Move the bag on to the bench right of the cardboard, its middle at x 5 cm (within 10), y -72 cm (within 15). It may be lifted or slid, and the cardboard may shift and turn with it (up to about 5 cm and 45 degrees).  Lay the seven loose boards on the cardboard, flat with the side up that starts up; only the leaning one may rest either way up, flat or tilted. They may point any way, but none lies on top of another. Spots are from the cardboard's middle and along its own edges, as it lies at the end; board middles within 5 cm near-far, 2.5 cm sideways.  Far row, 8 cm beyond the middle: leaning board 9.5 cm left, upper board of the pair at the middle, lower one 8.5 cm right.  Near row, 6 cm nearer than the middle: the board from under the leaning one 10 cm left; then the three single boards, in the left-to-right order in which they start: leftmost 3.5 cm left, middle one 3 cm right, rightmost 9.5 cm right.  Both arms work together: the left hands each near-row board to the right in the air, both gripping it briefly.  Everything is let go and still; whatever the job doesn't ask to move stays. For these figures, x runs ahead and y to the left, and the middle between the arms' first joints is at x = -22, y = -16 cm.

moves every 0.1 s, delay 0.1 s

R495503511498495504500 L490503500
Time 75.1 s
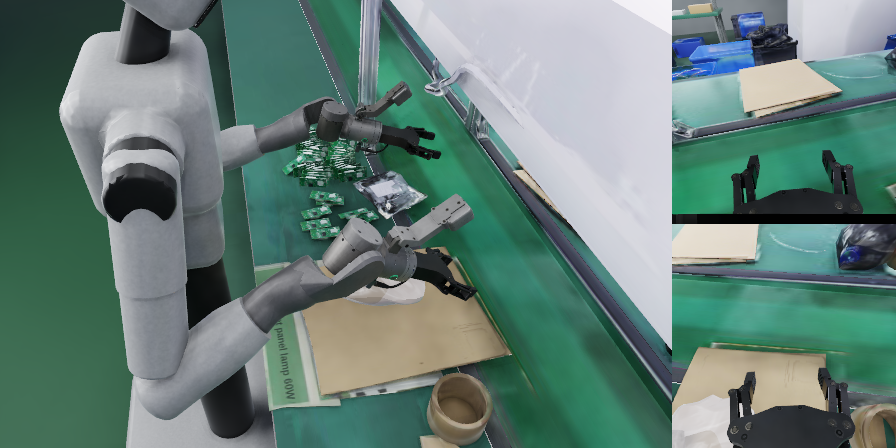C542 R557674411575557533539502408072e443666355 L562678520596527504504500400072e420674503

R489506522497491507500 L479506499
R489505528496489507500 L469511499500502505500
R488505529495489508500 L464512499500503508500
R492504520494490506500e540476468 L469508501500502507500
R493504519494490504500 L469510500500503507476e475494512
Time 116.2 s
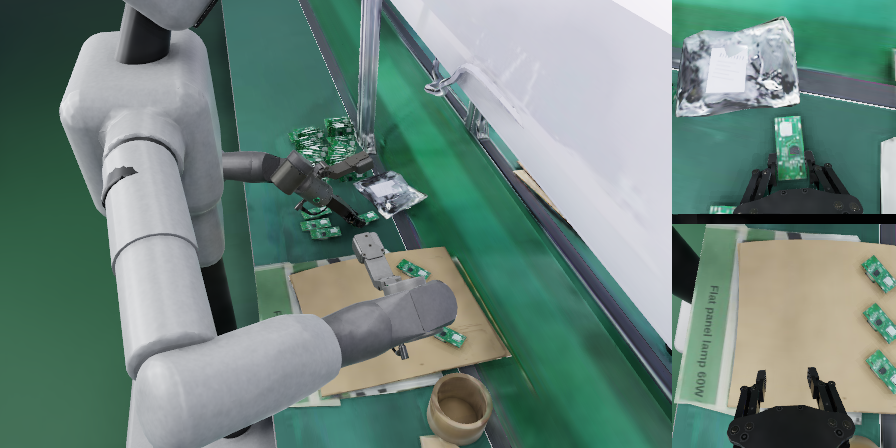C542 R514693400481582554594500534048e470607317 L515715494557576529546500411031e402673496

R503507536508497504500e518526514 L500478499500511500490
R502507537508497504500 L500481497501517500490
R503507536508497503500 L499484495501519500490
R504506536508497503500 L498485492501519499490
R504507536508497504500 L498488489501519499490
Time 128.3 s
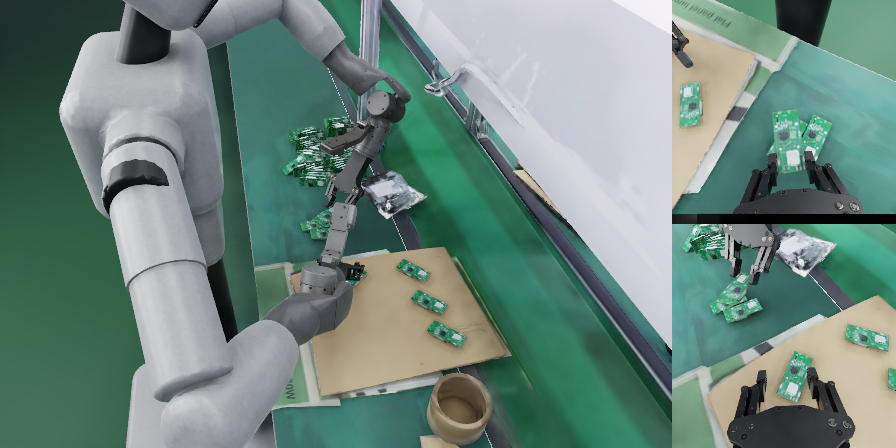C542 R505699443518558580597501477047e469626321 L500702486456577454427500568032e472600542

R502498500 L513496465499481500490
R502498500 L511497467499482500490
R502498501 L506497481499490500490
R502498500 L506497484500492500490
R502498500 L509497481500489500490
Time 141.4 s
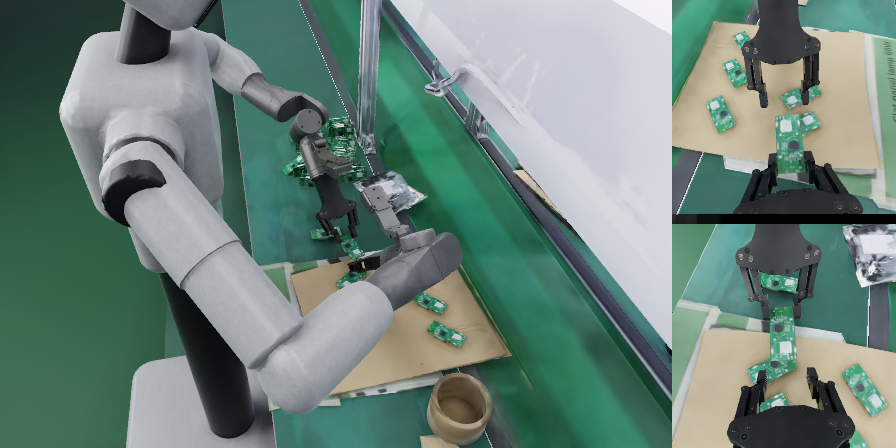C542 R515699444468571563589500545047e490631340 L507699459535564432411500454031e425637556

R502499499
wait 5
R496500506
R491501512
R487501517
R485502518500500501500
R488502515
R491501512
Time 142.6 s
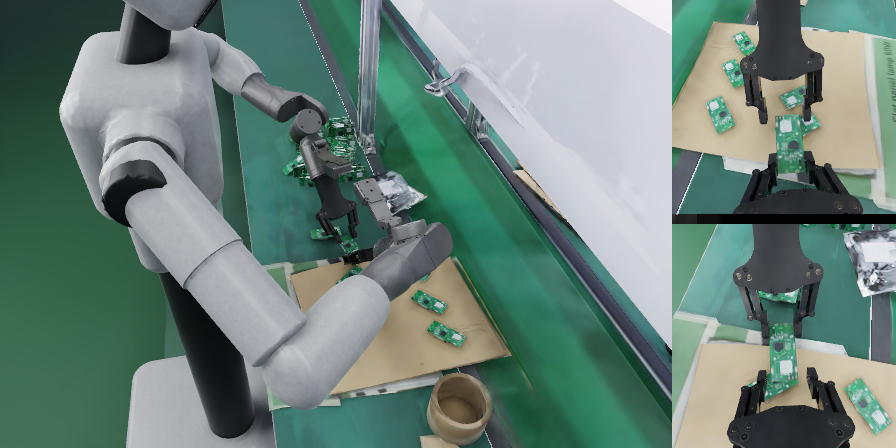C542 R512699450469571563590500544047e491632342 L507699459535564431411500455031e425637556

R495501508
R495501505
R497501502
R497501502
R497501501500500501475
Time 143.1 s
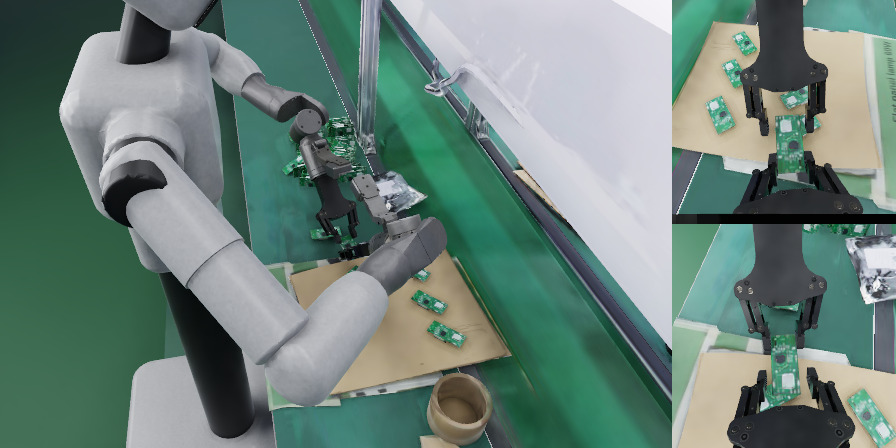C542 R510699452469571563590500545047e492633343 L507699459535564431411500454031e426637556

R497501501500500501475
R498501501500500500483
R498501501500500500492
R498501501500500500492
R498501501500500500492
R498501501
hold
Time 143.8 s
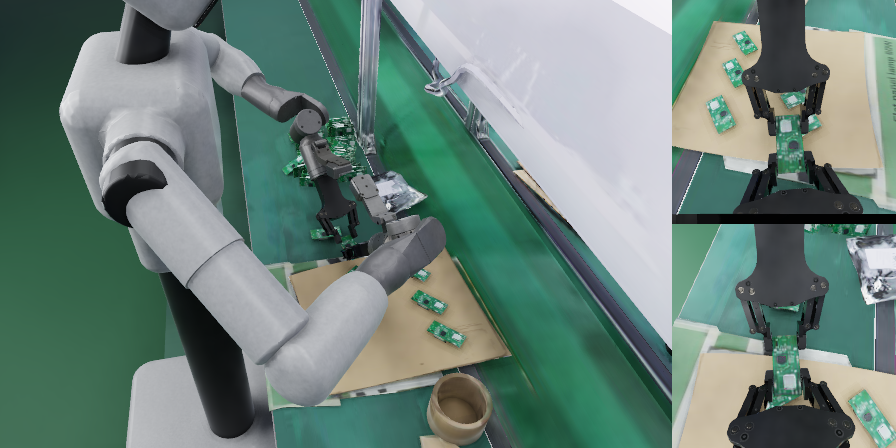C542 R510699453469571563590500545031e492633343 L507699459535564432411500454031e426637556

L500499500500500500519
L500499500500500500519
L501499500500500500514
L500499501
R504500490500502501490 L496496509500499500500
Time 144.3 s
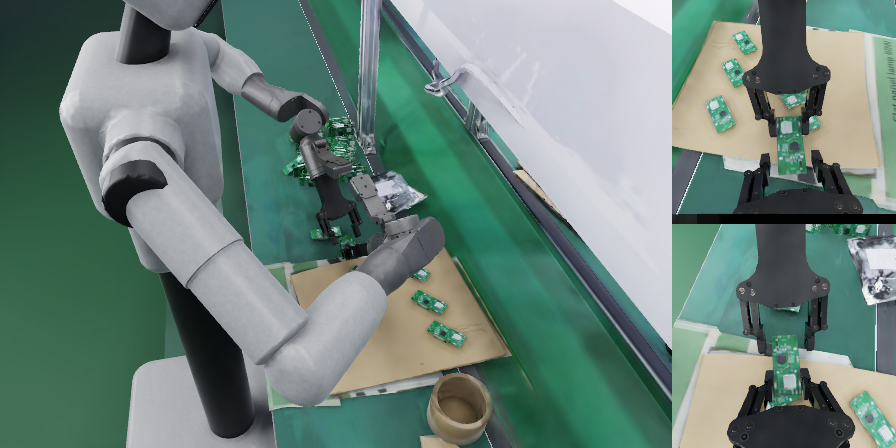C542 R510699453468571563589500545031e491633342 L507699459535564432411500454048e425637556

R508500480500504501490 L492492517501497500500
R509501474500511500490 L491495518502490500500
R506501476500517499490 L491499514502484501500
R502503474500519500490 L487503511502482503500
R501502475500519501490 L487504511502481502500
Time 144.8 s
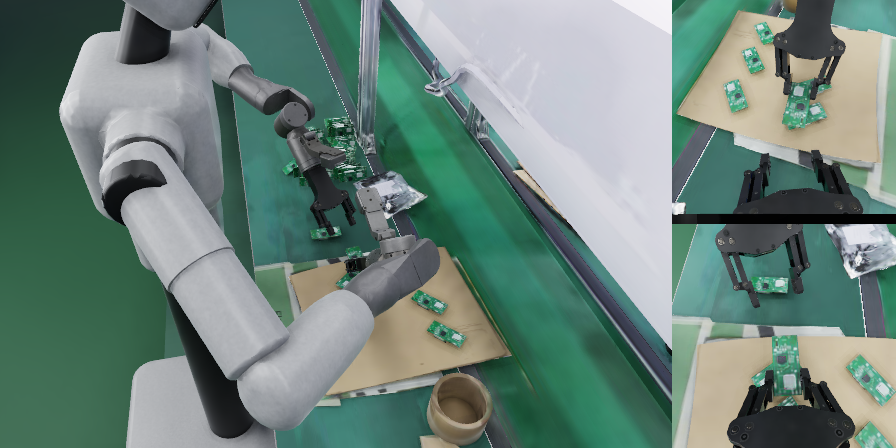C542 R513700443481571568596500528031e484630334 L505697466546566440420500440048e418632559

R500503474499519501490 L487505510502482502500
R500503475500519500490 L486506510501482503500
R500503474500519500490 L489508510501482503500
R499504473500519501490 L490511509501482503500
R499504474500519501490 L492513506501482503500
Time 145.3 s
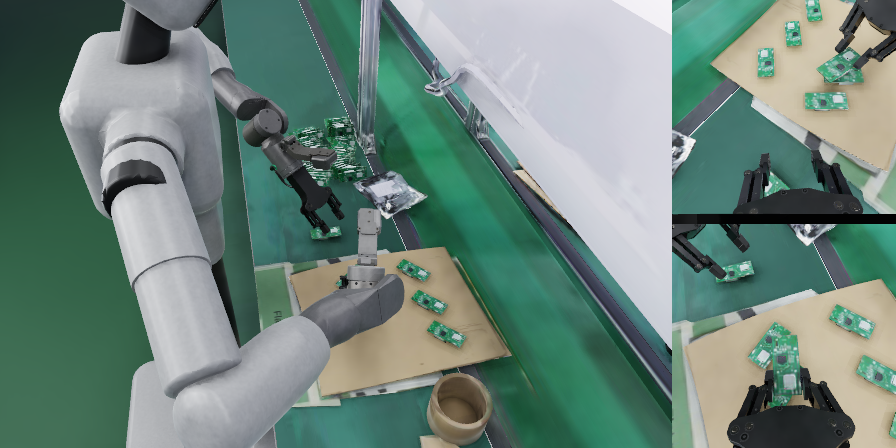C542 R514701432503570571600500496031e472624322 L500699472560569459443501418048e412633558

R499504474499519500490 L492514505500482503500
R499503475499518500490 L492513504500482503500
R499503476500518500490 L491512504500481503500e488527480
R500506476500519500490 L494507502499481503500e488529476
R498508476500519501490 L496503502499481503500
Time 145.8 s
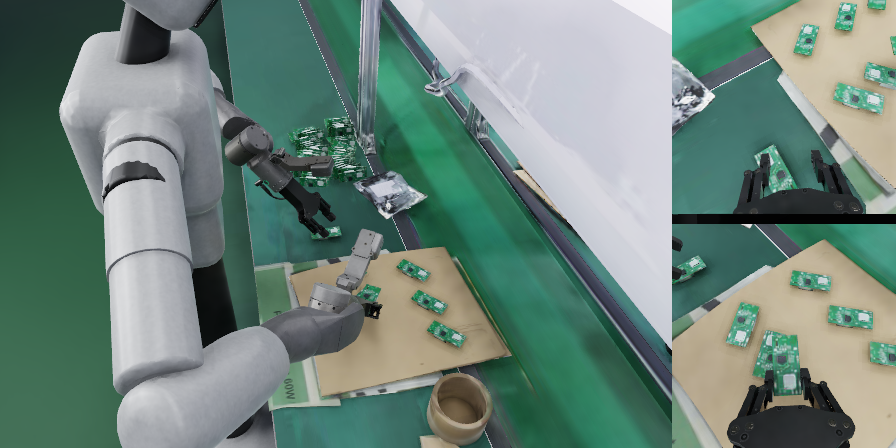C542 R516703420528570565592499461031e463615315 L498705476567572483474502404048e408644551

R497513481500518501490 L494501503500481503500
R497516487500516501490 L491501503499483503500
R496512495501510501490 L493501501498489502500
R497504499501503501490 L493502503499493501500e486508487
L491503505500493501500e483506487
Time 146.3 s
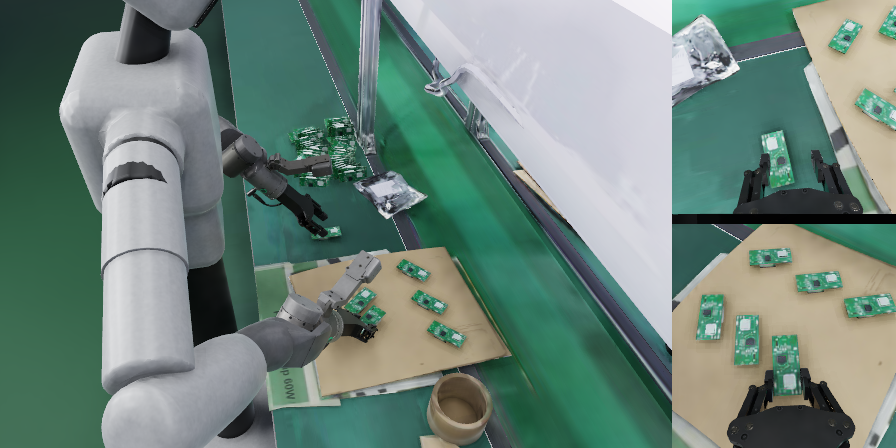C542 R516708411545570555577500437031e461614314 L495706478566575502503500400048e404655540

L489505505500494502500
L492503505500495501500
L494502505500495500500
L494502504499495500500e483504487
L493503504499495501500e480504484
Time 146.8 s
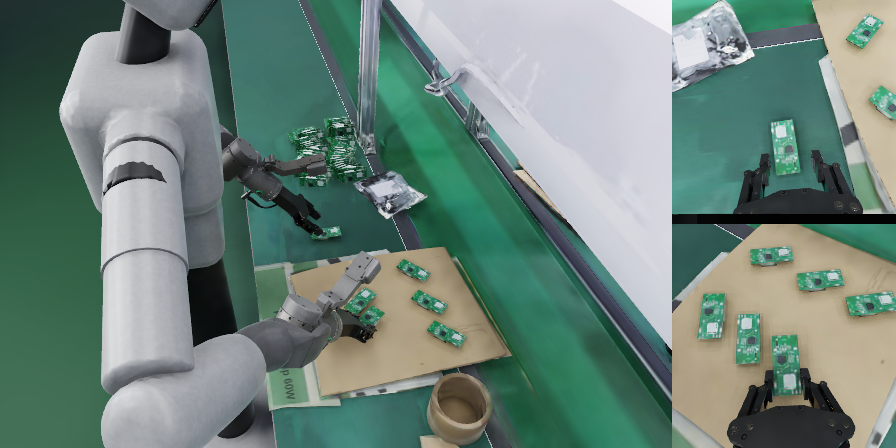C542 R515708411545571555577501437031e461614314 L491707481565576509513500401048e399657536

L493504503500496502500
L497501502
hold
hold
hold
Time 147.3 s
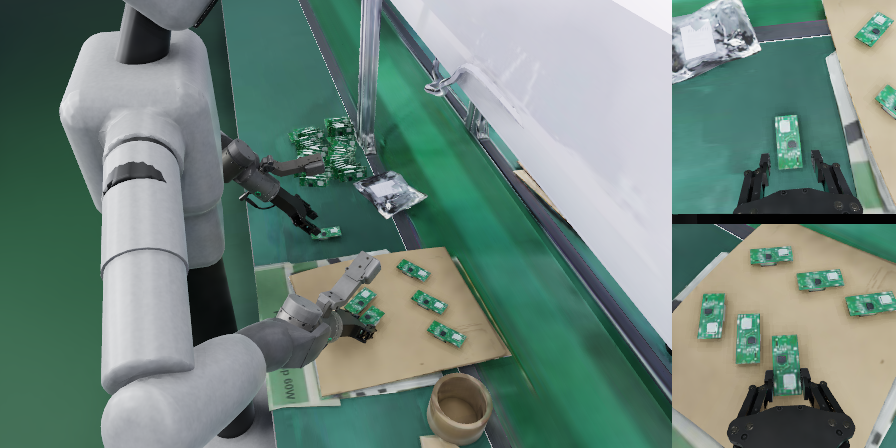C542 R515708411545571555577501437031e461613314 L490708482564576511517500402048e394658532

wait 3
R500503500 L503504501
R500507499 L506508502
R499509500 L507511502
R497510500 L508511501e494505488
R496508500 L505511501e491505486
R496506500 L499512500
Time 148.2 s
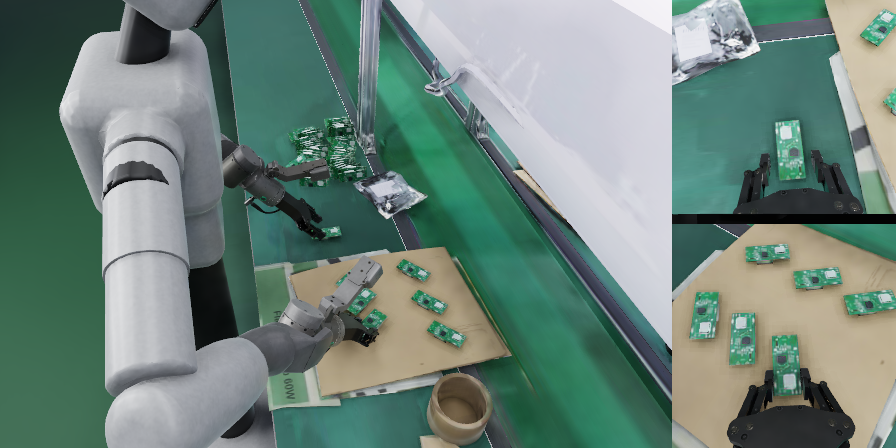C542 R516711411545570555577500436031e461615315 L493712482564576511517501401048e394659530

R496504501499500500518 L499509501
R496503501499500500518 L500505500
R496503501500499501514 L500502500e494501493
R496503501 Le492502491
R496495499 L499501499499499500474
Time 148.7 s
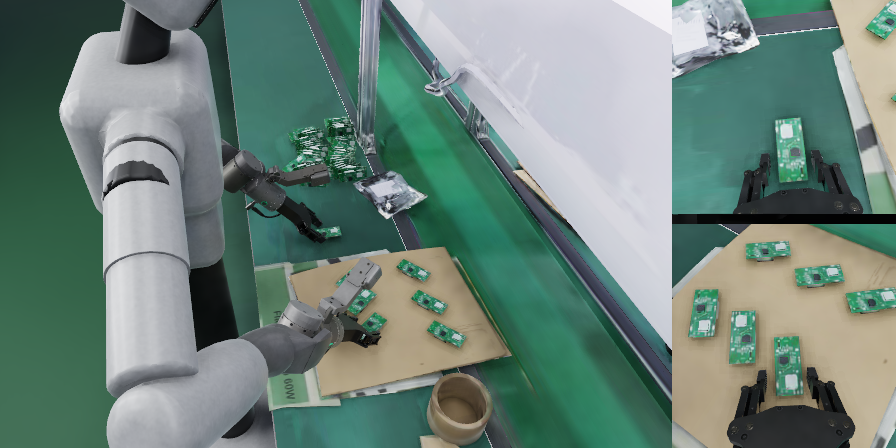C542 R516712411545570555577500436047e461615315 L492715482564576512517501402048e392660527

R495487499 L500501499499499500474
R496484501500495500500 L500501500500500500483
R498484503501490499500 L500501500500500500492
R501485506501488498500 L500501500500500500492e495501494
R501487508501487498500 L500501500500500500492e494501493
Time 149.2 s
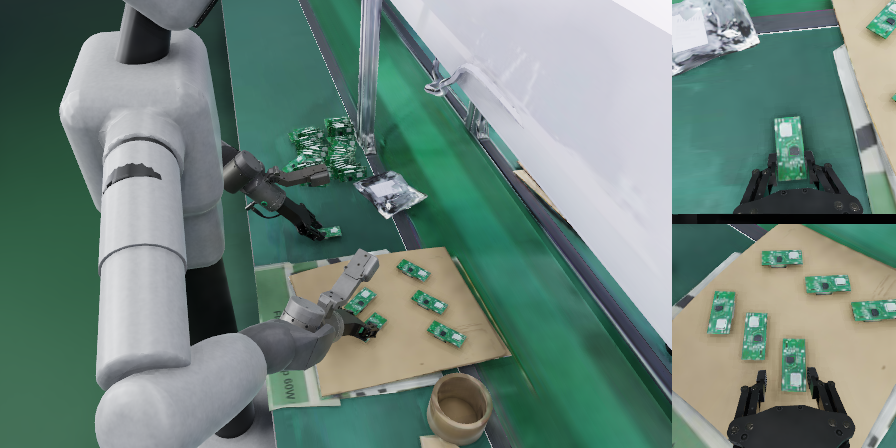C542 R514707411541570559582501442047e460611314 L492715482563576512518500402031e390660526

R502491511501487498500 L499491499499502500490
R504494512501487498500 L499480499500504500490
R503495514502487499500 L509477495500511500490
R504496514502487499500 L517481490500517500490
R504497515502487499500 L520485493501518498490e518496519
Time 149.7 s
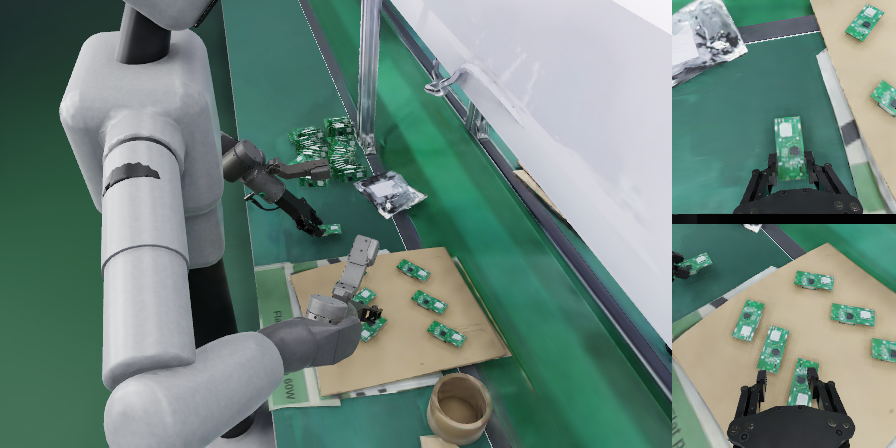C542 R514702418525567570594501466047e462612315 L493709480563578504506500400031e391659527

R504497515502487499500 L516490494500518498490e516492522
R504498515502487499500 L509495494500519499490
R505498515502488499500 L505495495501519499490
R505498516502488499500 L504492492502519499490
R504497517502487499500 L506489489501519499490
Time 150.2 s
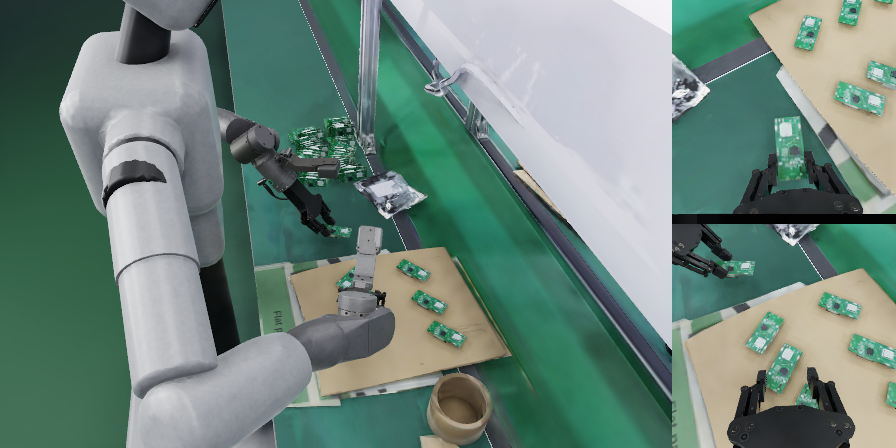C542 R514701426507564576599501489047e467620318 L498706475561577482472499404031e399654539

R504497517502487499500 L507487488500519499490
R504498516502487499500 L507488489501519499490
R503499516502487499500 L509492489502519499490
R503499516502487500500 L511495489501518499490
R502499516502487500500 L512497489501518499490
